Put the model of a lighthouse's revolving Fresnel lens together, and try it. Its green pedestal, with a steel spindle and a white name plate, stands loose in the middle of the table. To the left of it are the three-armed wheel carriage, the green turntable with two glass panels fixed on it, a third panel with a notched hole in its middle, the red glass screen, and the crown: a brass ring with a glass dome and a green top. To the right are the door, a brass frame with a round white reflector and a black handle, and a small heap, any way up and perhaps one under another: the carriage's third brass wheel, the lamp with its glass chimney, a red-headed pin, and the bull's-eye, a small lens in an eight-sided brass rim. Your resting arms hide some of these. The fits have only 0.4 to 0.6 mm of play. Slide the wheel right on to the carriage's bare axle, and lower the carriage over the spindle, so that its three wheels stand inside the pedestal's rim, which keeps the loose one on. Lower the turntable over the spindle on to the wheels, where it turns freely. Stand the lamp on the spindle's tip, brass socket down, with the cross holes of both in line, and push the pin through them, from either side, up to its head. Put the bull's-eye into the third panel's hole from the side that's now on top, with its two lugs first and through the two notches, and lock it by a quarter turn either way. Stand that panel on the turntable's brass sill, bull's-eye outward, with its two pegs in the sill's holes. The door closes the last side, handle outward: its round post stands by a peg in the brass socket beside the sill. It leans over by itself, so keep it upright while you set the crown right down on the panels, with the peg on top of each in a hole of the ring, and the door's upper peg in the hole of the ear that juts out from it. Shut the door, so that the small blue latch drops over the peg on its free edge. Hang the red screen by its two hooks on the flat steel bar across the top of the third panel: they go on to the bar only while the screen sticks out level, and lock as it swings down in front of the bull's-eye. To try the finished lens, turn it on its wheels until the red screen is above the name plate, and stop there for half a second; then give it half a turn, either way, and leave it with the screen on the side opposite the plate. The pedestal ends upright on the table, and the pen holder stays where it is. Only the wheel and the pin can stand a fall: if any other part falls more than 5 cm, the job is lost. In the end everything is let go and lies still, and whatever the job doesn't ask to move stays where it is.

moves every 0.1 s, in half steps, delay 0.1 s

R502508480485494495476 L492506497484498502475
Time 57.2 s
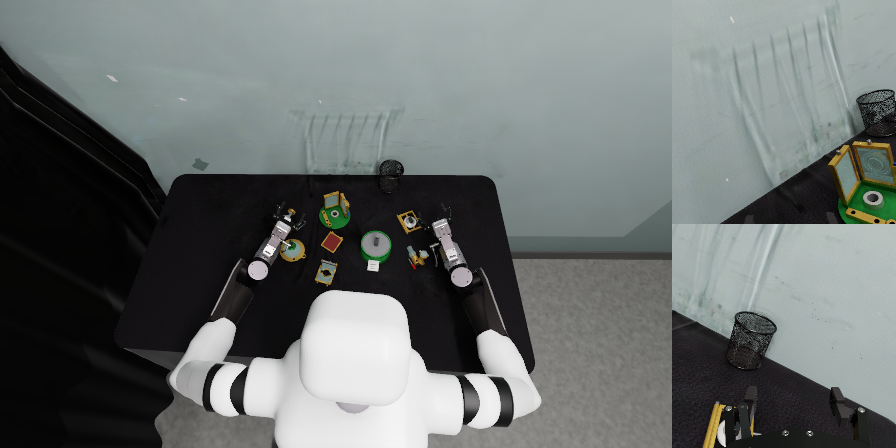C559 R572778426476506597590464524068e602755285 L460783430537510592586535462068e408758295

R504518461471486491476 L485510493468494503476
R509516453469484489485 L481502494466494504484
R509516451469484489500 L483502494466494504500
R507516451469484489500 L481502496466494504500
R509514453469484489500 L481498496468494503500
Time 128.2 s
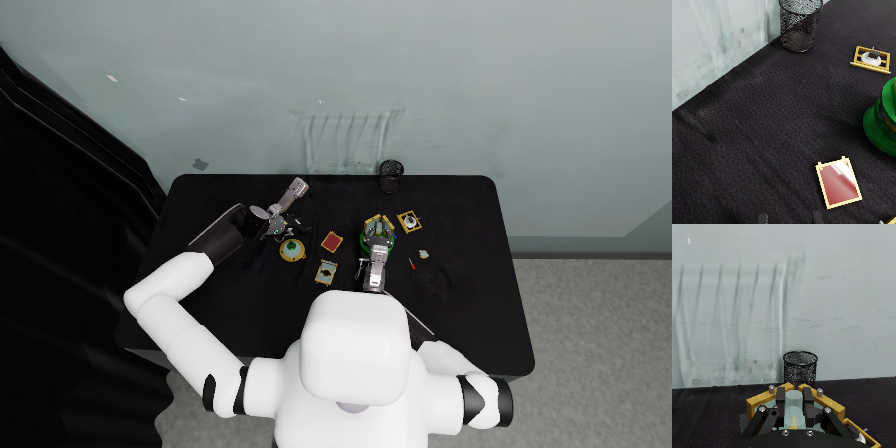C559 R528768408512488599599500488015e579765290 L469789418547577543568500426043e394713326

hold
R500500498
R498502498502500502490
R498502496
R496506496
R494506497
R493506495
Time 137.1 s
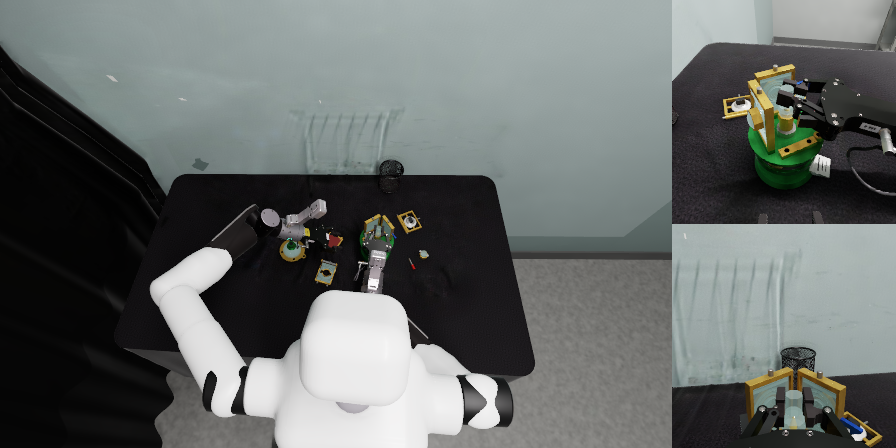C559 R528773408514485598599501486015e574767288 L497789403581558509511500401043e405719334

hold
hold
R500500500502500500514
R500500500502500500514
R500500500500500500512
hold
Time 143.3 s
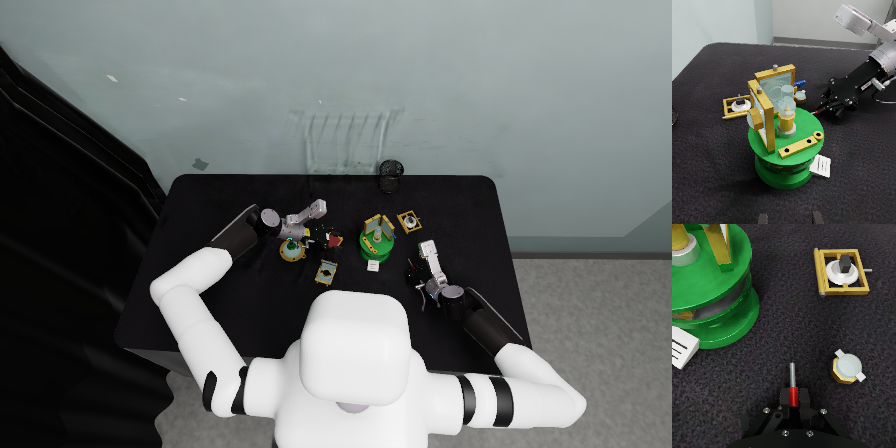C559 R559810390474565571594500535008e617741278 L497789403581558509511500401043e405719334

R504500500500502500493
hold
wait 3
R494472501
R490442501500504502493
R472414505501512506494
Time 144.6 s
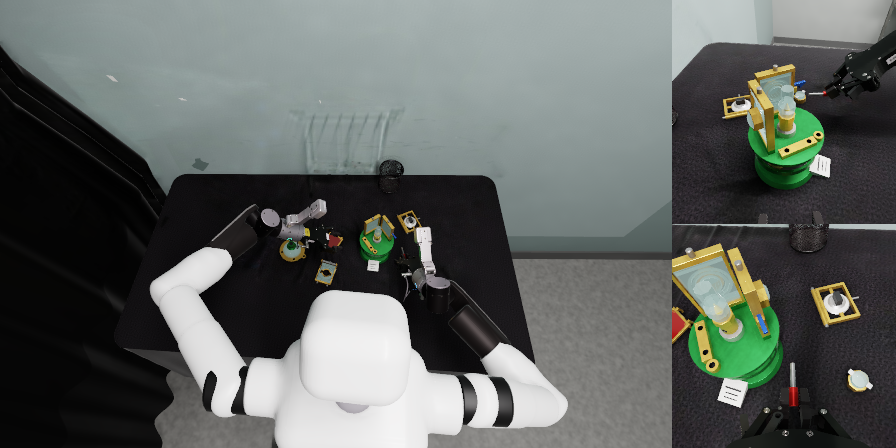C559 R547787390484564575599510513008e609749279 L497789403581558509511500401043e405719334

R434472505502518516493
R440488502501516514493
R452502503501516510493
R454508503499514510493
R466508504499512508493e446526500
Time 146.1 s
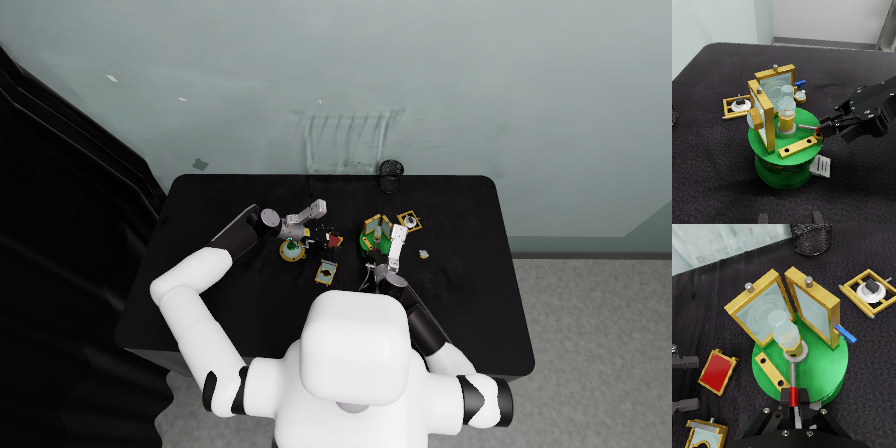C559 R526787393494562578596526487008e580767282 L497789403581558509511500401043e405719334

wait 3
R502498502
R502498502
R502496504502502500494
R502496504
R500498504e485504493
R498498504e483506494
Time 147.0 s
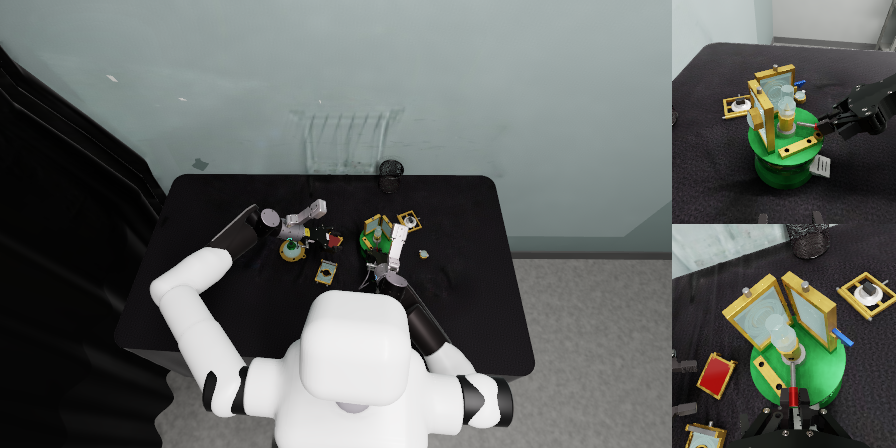C559 R527786394495562579596526486008e579767282 L497789403581558509511500401043e405719334

R498502502
R500502504
R500500504
R501498506
R501498506
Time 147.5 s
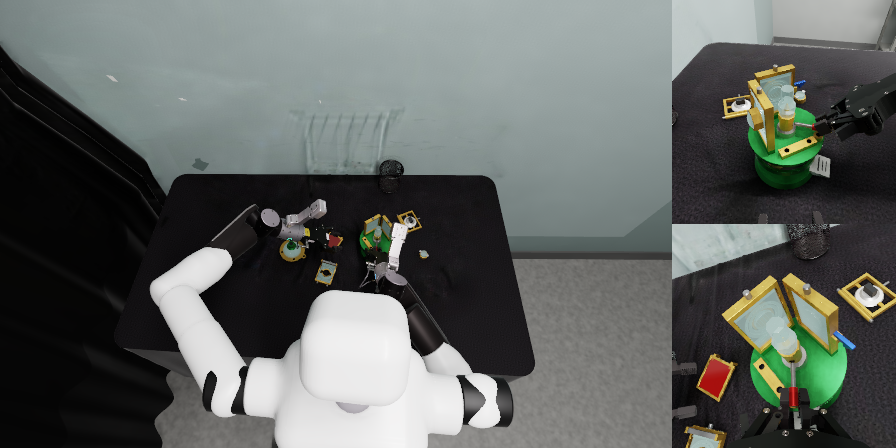C559 R527786395495562578596526486008e577767282 L497789403581558509511500401043e405719334

R501498506e485504495
R500498504e483504494
R500500504
R501500508
R501500514
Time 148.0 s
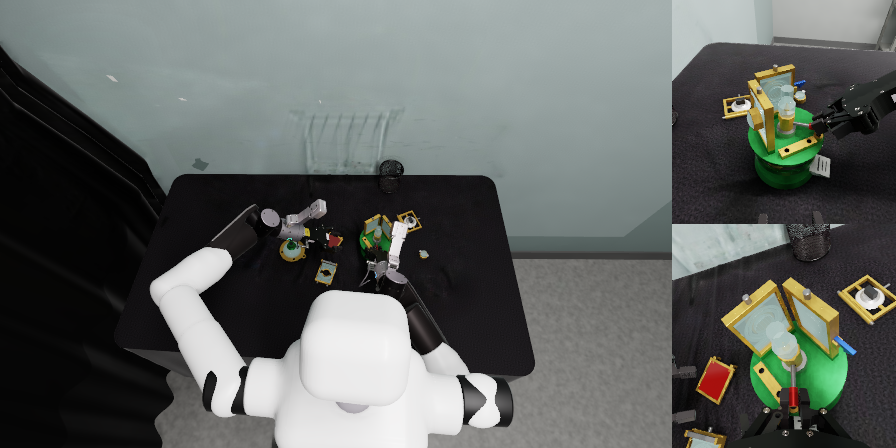C559 R527786396495562578596526486008e575768282 L497789403581558509511500401043e405719334

R501498512
R501498514
R502498516
R501498512
R501498512
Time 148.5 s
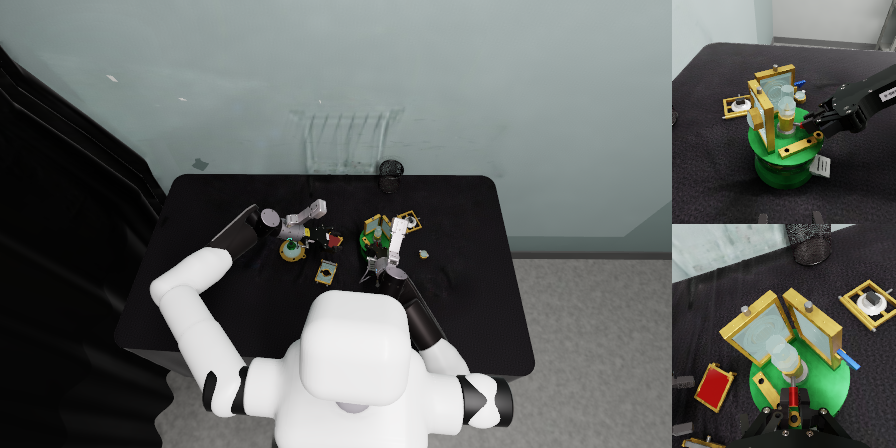C559 R527786399495562578596526486008e574768284 L497789403581558509511500401043e405719334

R501498514
R503498514
R501498508
hold
hold
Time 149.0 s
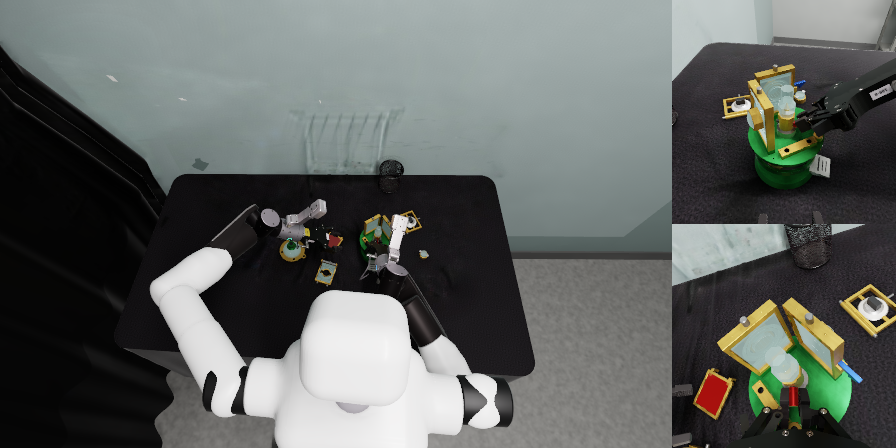C559 R528786401495562578596526486008e574767286 L497789403581558509511500401043e405719334

hold
R500498502500500500534
R500500500500500500534
R500500500500500500527
R500500500500500500508
hold
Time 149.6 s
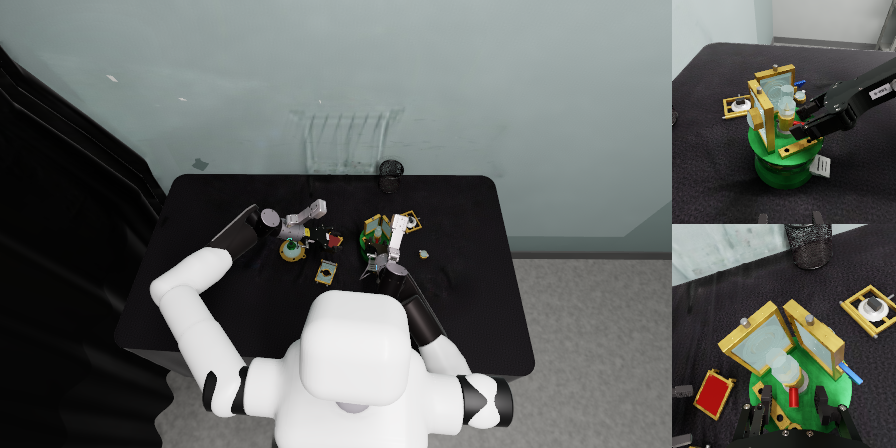C559 R528786402495562578596526486040e574767286 L497789403581558509511500401043e405719334

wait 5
R506488481498498500500
R512476465
R539486468493492493500
R558506478487486487500
R578516492484486486500
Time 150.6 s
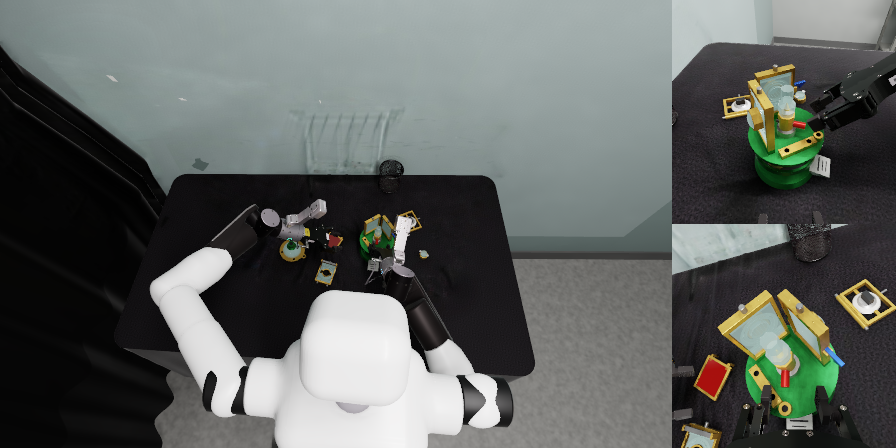C559 R531784396492566575597523490041e578767283 L497789403581558509511500401043e405719334

R576518498485484488500
R571516503487486487500
R573520502486486485500
R573522502484484486500
R571518505487486487500e581450526
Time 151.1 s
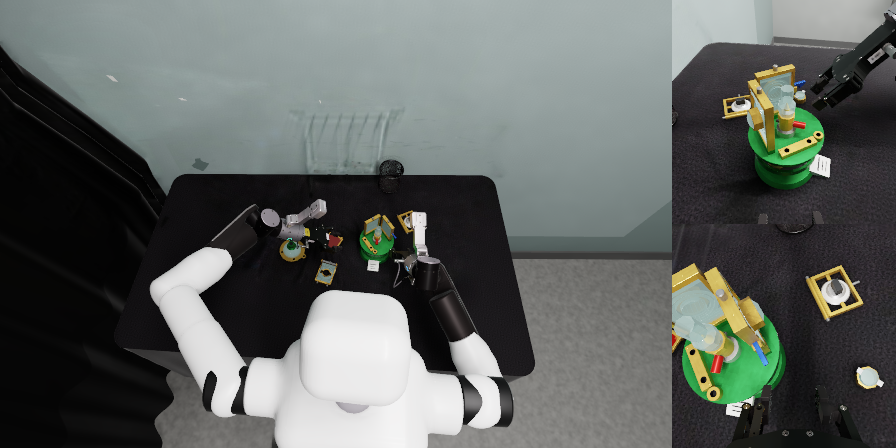C559 R548790394489577563599511503041e590762285 L497789403581558509511500401043e405719334

R567516505487488487500e585440527
R569518503488486485500
R557516502491488489500
R546514501491492491500
R524508501495496494500e540458516
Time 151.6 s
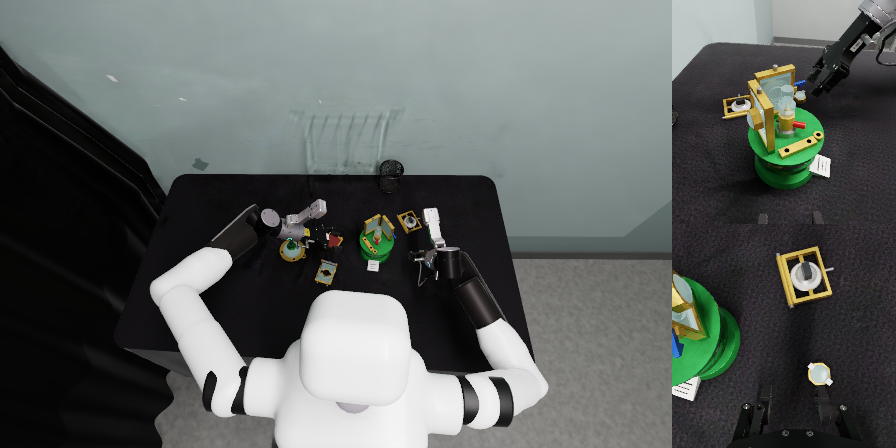C559 R562795395489584553599504514041e605751290 L497789403581558509511500401043e405719334

R519508504497496494500e542454518
R524512503495494492500
R521512504495496494500
R516512502e524468514
R514512503498496496500e528462515
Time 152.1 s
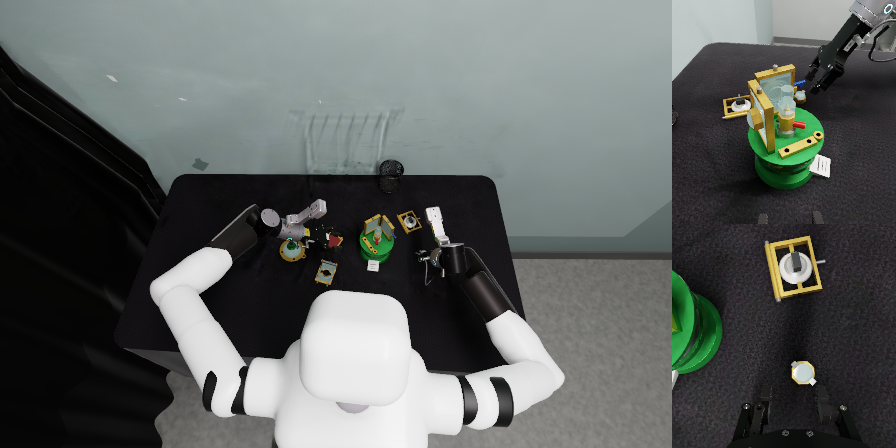C559 R566797395490586549598501517041e611744293 L497789403581558509511500401043e405719334

R521508504497496494500
R517506504498498496500
R512508501496498498500
R508506501e513478509
R506502501e513478507
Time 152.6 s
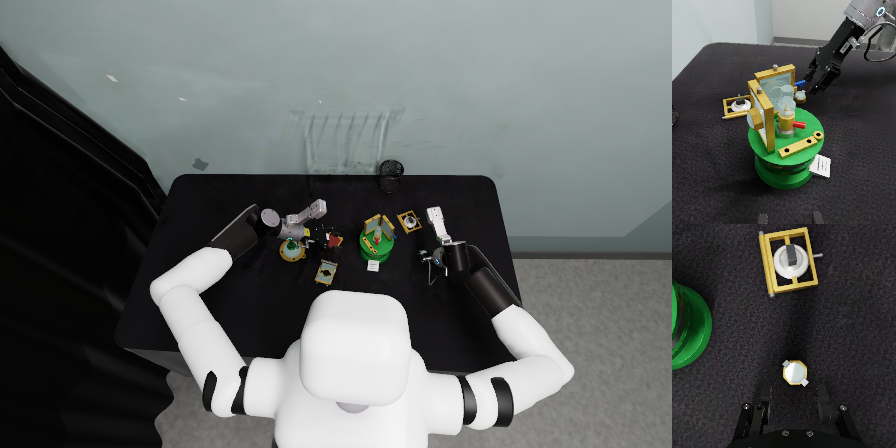C559 R569800396490588547598500520041e615739296 L497789403581558509511500401043e405719334

R506500501
hold
hold
hold
R501516506
R499528514
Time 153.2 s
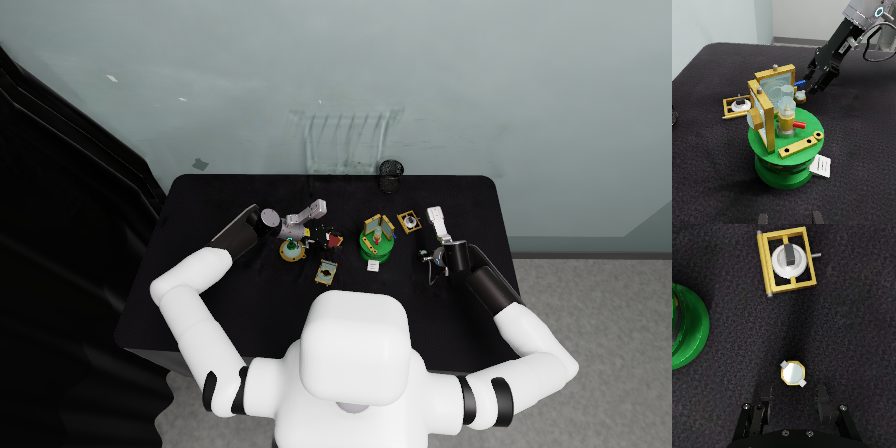C559 R569800396491588547598500520041e616737297 L497789403581558509511500401043e405719334

R495528513
R493522511
R495520511e500490516
R495518509e502486516
R501512508
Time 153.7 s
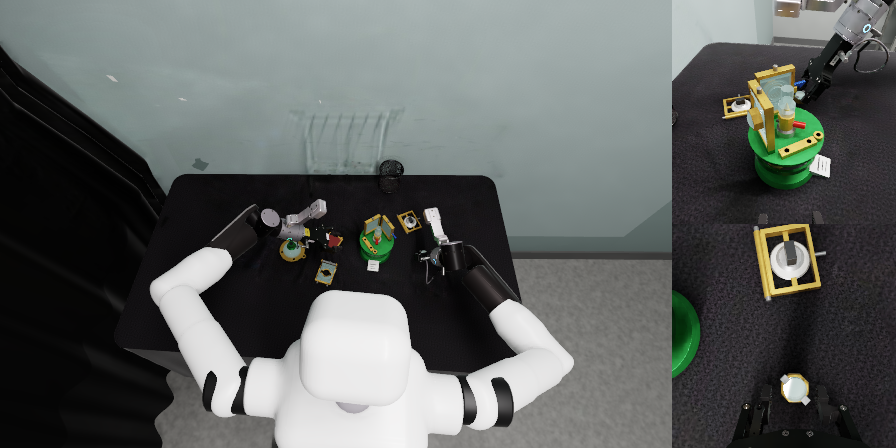C559 R568806399490588546598500520041e614737300 L497789403581558509511500401043e405719334

R503506506
R499508506
R495512507
R495514507
R494508505e501492510
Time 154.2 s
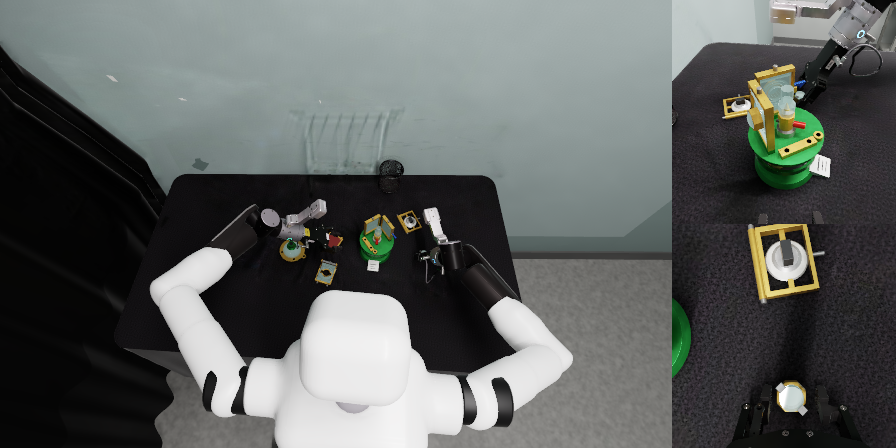C559 R569809401491588546598500520041e614737301 L497789403581558509511500401043e405719334

R496502502e503490508
hold
hold
hold
hold
R502500500500500498460
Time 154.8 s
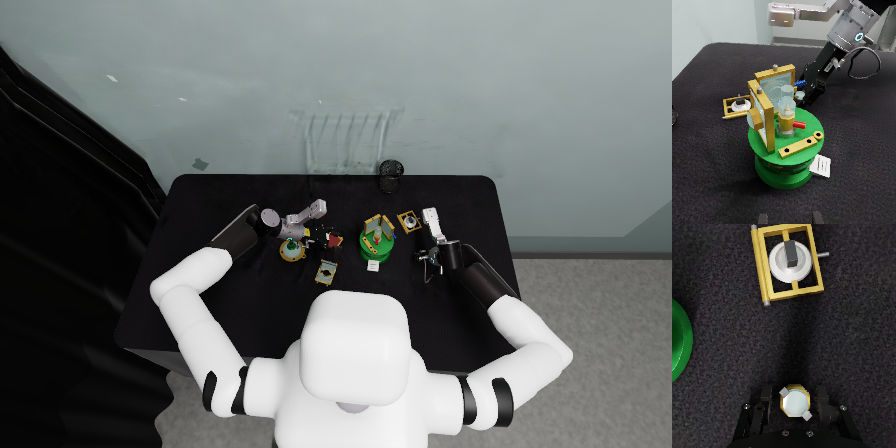C559 R568809401491588546598500520041e614736302 L497789403581558509511500401043e405719334

R502500500500500498460
R498500500500500500473
R498500500502500500474
R498500500502500500474
R498502498500500500474
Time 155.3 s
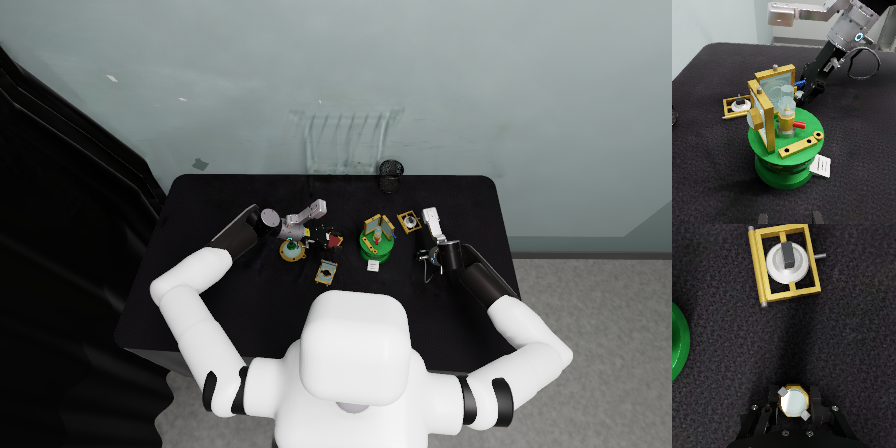C559 R569809401491588547598499520027e614736302 L497789403581558509511500401043e404719334

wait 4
R496478498500500504490 L512476495511506489492
R494458499501498506490 L523452490520512478492
R488446501504496516490 L523444490521512474495
R480446502507496525490 L523446488521512472500
R478450500507496531490 L523446488521512472500
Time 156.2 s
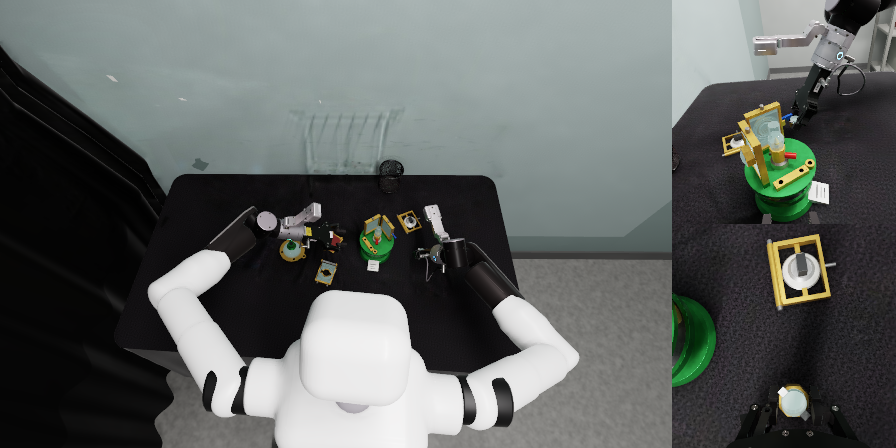C559 R565802400482586547597508522027e616734300 L502779401590542509504512401036e403720332

R473454495506494536490 L523446488519512474500
R473456495506494536490 L523446490519510474500
R475456495506496536490 L527444489521512472500
R473456495506496538490 L527446487521512472500
R473456495506494536490 L527446489521512474500
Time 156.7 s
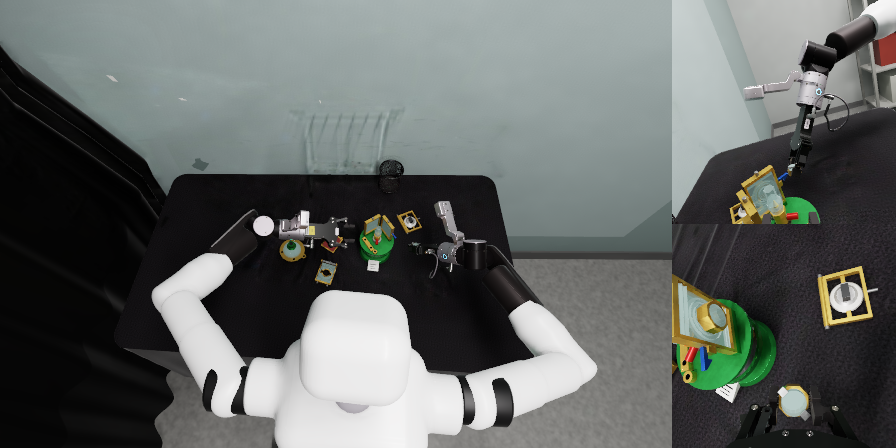C559 R556790399452572550588538528027e621729295 L509764397598517504499531405036e405724332

R476458497506494536490 L527446489521512474500
R476458497506496536490 L527444489521512472500
R477460496504496536490 L533454491516510476500
R475458495504494536490 L537462492512508483500
R474458497506496538490 L524478496507504491500e518518502
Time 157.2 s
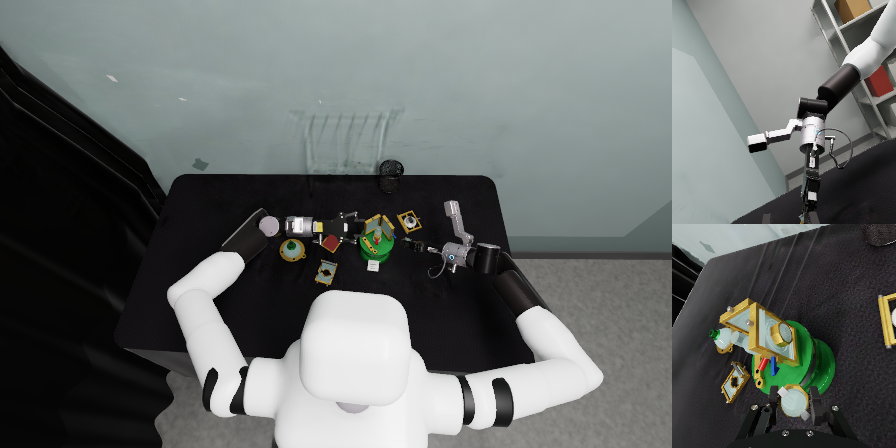C559 R548778397428550549568564536027e622729291 L516751394600494495498548412036e411728334

R470458497506496538490 L508492499e506514495
R469460495504494538490
R470456497506494538490
R470456497506494538490
R467458495504494538490
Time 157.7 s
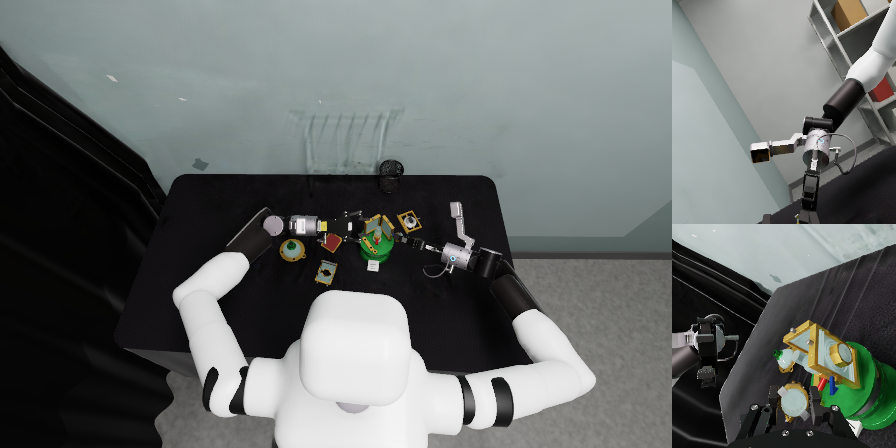C559 R540767396414519546541581542027e620733291 L519749394599492494498550413036e413730335

R468458497504496538490
R468456497506496538490
R482474498504496522490
R486478497502496520490
R484472498504496524490
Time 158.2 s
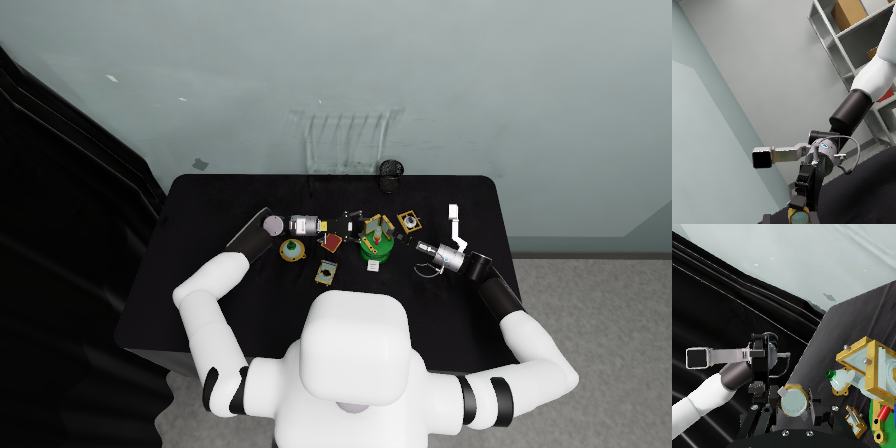C559 R533757395410492542515587547027e615740293 L519749394599492493498550413036e413730335

R480472498504498524490
R488486501501498512490
R490488501501498510490
R492482501503498512490
R490482499501498514490
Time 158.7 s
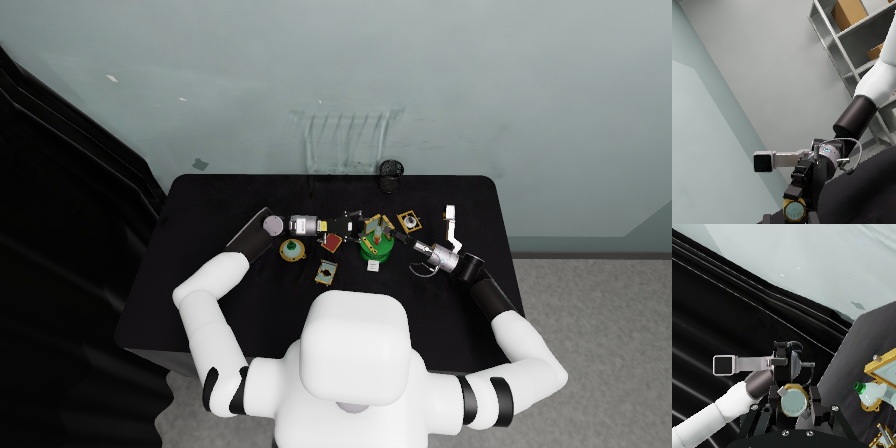C559 R529752394411478540501587549027e612743294 L519749394599492494498550413036e413730334

R492486499501500512490
R490488499501498510490 Le502510496
R492486499501498512490 Le504510496
R492486501503498510490
R496492500
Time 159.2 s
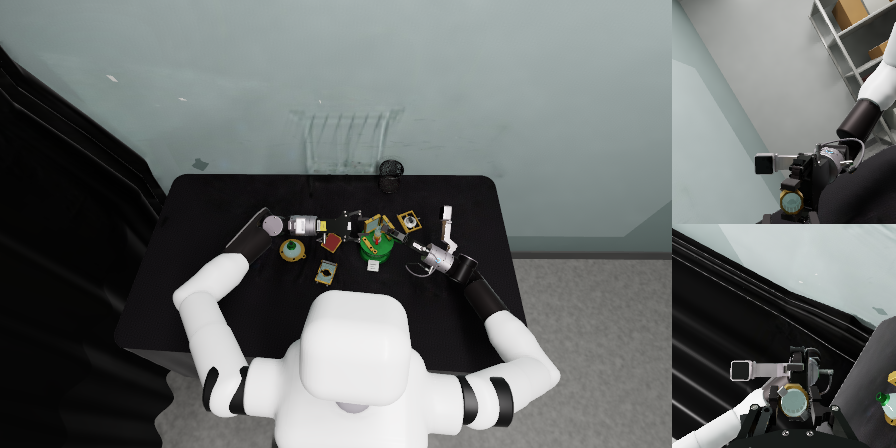C559 R527749394413469538491586550027e609746295 L518749394599492494499550413036e413731334

hold
hold
hold
hold
hold
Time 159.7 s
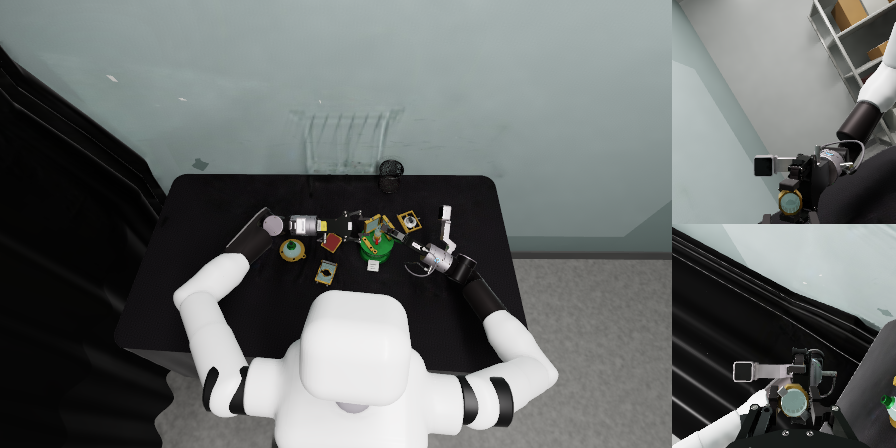C559 R527748394413468538490586550027e608746296 L518749394599492494499550413036e413731334

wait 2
L514500499
L526500497
L528498495
L522498496500502500500
L514498499
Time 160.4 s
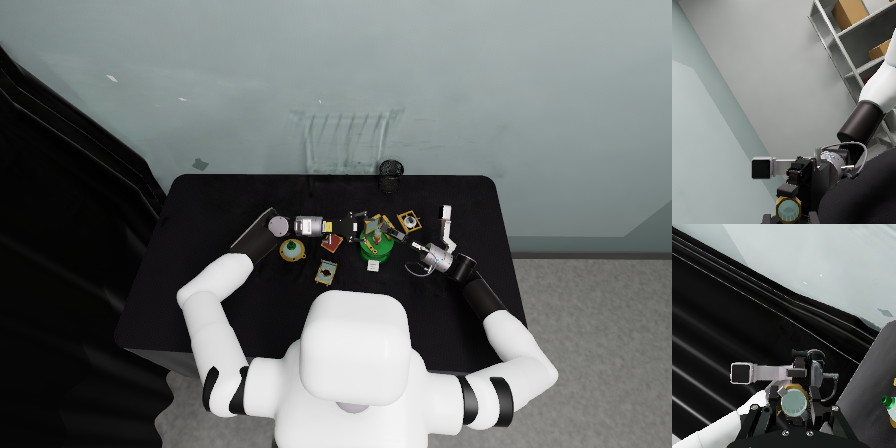C559 R527748394413468538490586551027e608746296 L523749393599492493498550413036e415732335

L512498501
L512500501
L514498501
L516498500
L512498501
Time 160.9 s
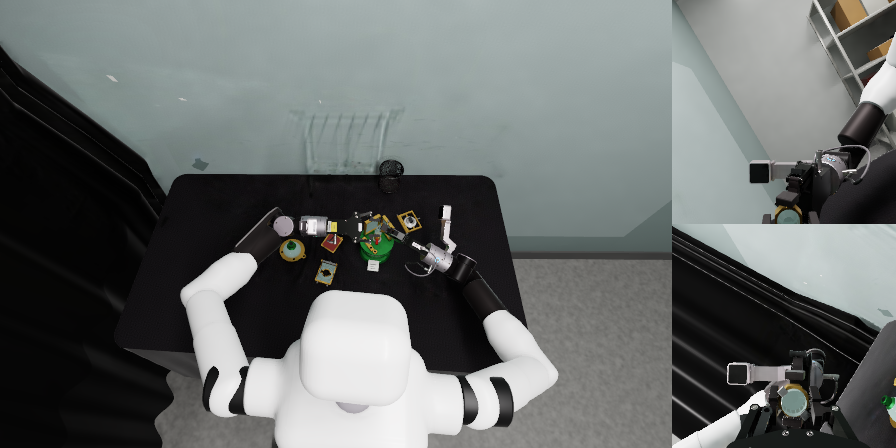C559 R527748394413468538490586551027e608746296 L526749393599492493498550413036e417732336

L506500501
hold
hold
hold
L498500502500500500464
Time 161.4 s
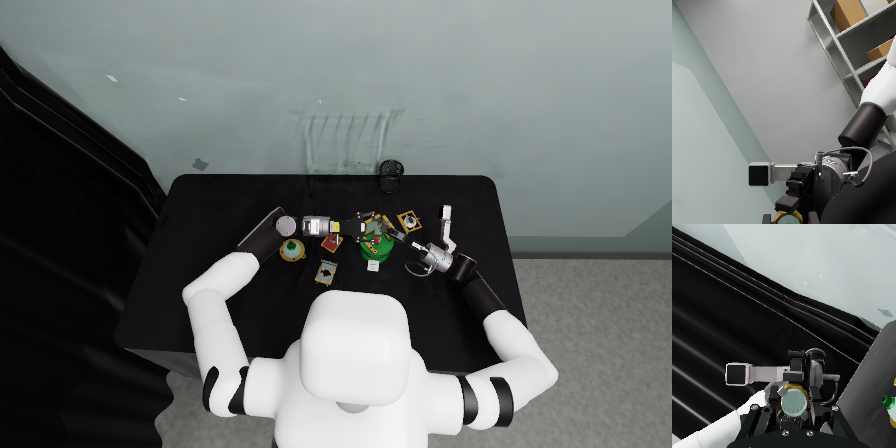C559 R527748394413468538490586551027e608746296 L528749393599492493498550413036e418732336

L498500500500500500464
L500500500500500500474
L500500500500500500474
L500500500500500500474
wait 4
R500500500500500500514
R500500500500500500514
R500500500500500500512
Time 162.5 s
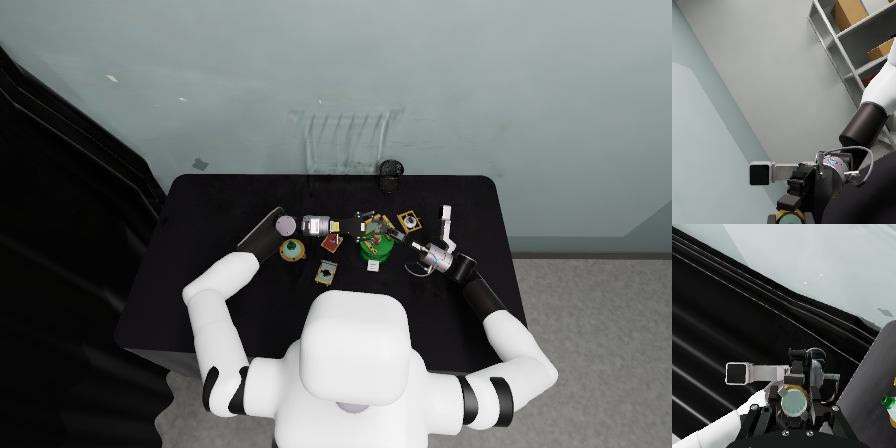C559 R527748394413467538490586551037e608746296 L527749393599492493498550413027e418732336

hold
hold
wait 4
R519510494
R539518486500502496500
R544532495496502484500
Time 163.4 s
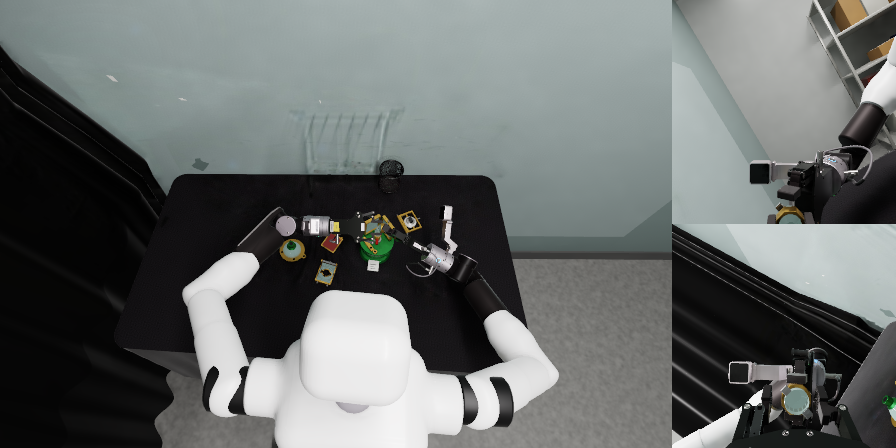C559 R529749393413467537490585551040e609745296 L527749393599492493498550413027e418732336

R539532506498502476500
R530532521497502470500 L485518495506506515490
R527534527496502464500 L473538493509510529490
R525532530498502462500 L463542496510510535490
R525530530498502462500 L465542494510510535490
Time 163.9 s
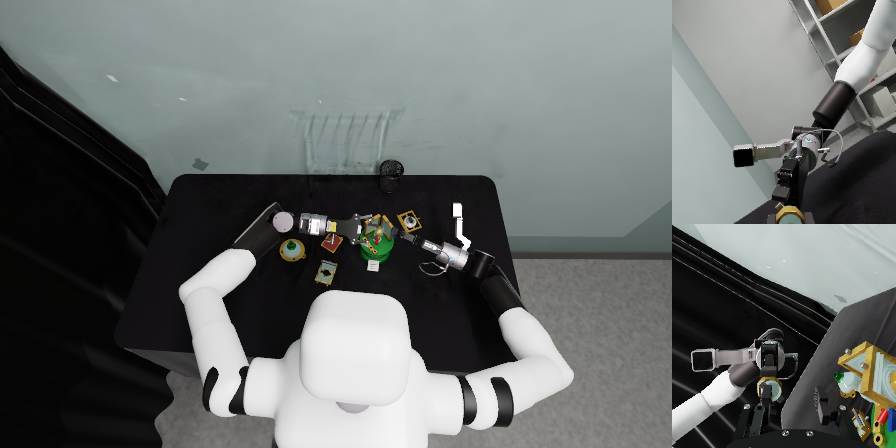C559 R537758396409491540512587548040e614740296 L524754392599506488487552416027e416729337

R523532530498502462500 L465542494510512535490
R525530532498502462500 L465544494510512535490
R525530532498502464500 L463542496509510533490
R525528532498502464500 L463542494509510533490
R523530530498502462500 L465544494510512535490
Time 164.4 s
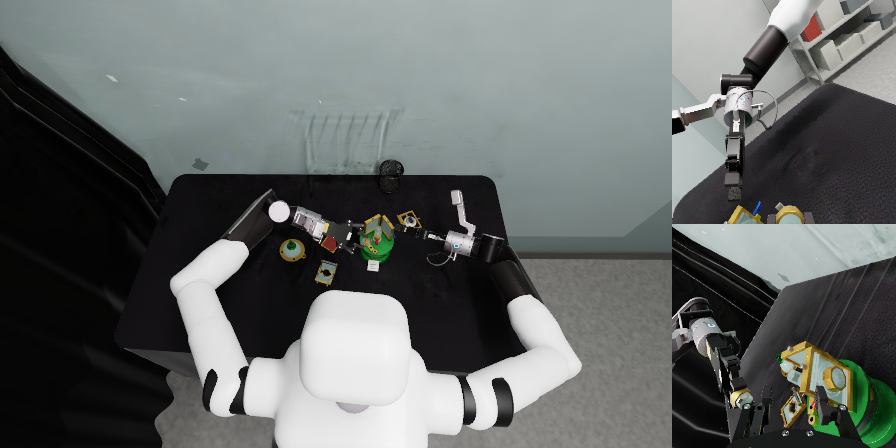C559 R543767404412523541542578546040e616734300 L515766390591537480462551423027e414722339

R525528530498502462500 L465542494510512535490
R523530530498502464500 L465540494510512535490
R521530532498502464500 L467542491510512535490
R519530530498502464500 L469542491509512533490
R519526530498502464500 L469542489509512533490
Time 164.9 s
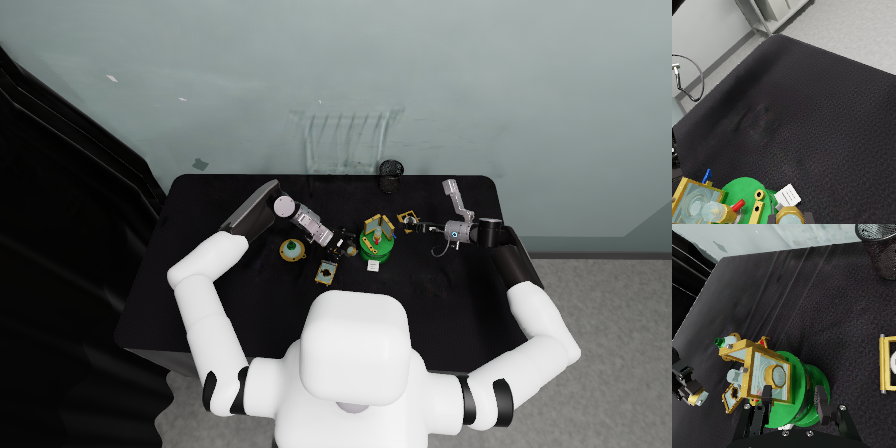C559 R550776412426553542567560543040e615730306 L506777388571566476439541432027e414715341

R519528530496502464500 L467542491510512535490
R517528530498502464500 L467542491510514535490e516464516
R517528530498500464500 L469542491510514535490e520462516
R517530528496500464500 L465542492510512537490
R519530532496502464500 L467542489510512535490
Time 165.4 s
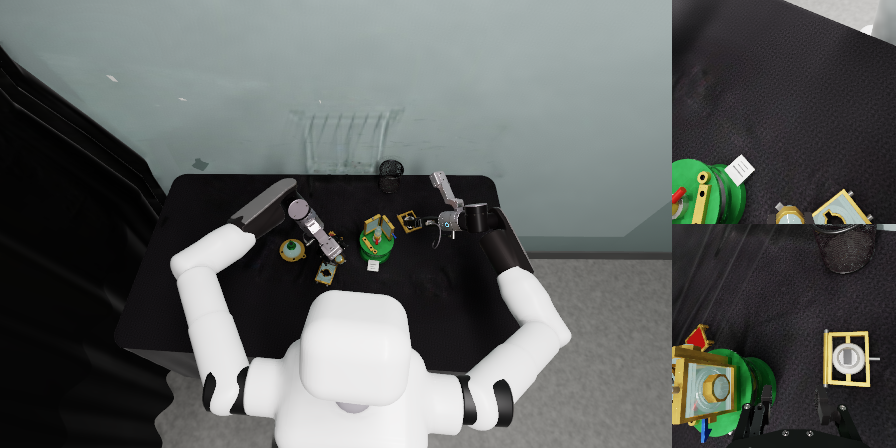C559 R556785419449575542585535540040e611728315 L497789386544587477422525443027e418709344

R517528530498502464500 L467542489509512533490
R508516517500500478500 L481524492504508520490e519474510
R503514514498500482500e487480526 L485522493504506516490e523472512
R514522517498502478500e483478530 L476526500506508521490
R512518519498500478500 L477526496506508521490
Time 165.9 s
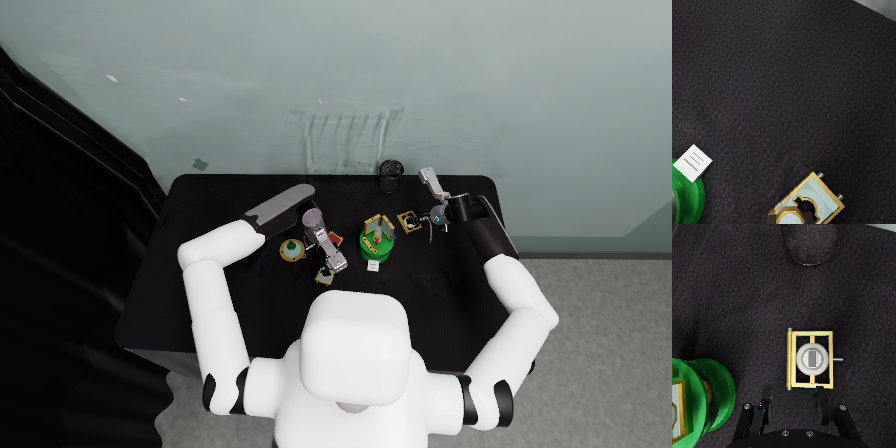C559 R560791425470586541592514537040e606725322 L490797385522595480414509450027e422704347

R505510512499500488500 L490516497503504512490
R503510510499500492500 L494512497501502506490
R503516508499500492500 L494514497501502506490e517482506
R501516508499500492500 L492516497501502506490e519480506
R501514506499500494500e492484515 L490514501503502508490
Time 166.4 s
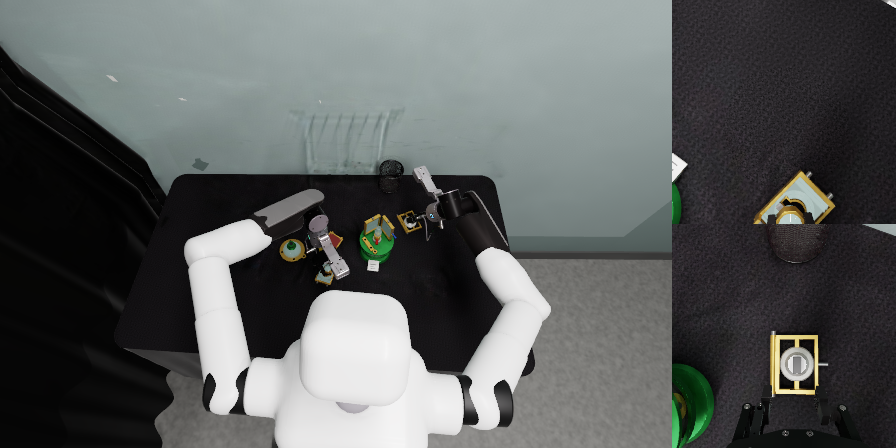C559 R562794428480589540593504537040e601723327 L488801384513597481412503453027e426702348

R501512508499500494500e493480515 L492514501
R507512509499500492500 L494514501500502504490
R503510506499500494500 L494512499
R500506502 L498508498e510490503
L498504498e508488503
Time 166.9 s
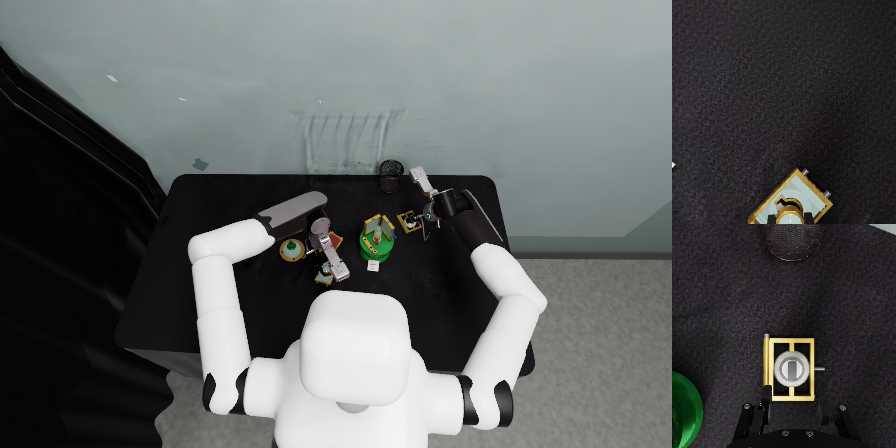C559 R562797430484590540593500537040e599721329 L487804384510598482411501454027e428701349

L496500502
hold
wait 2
L498502498500498502490
L498506498
L500506498
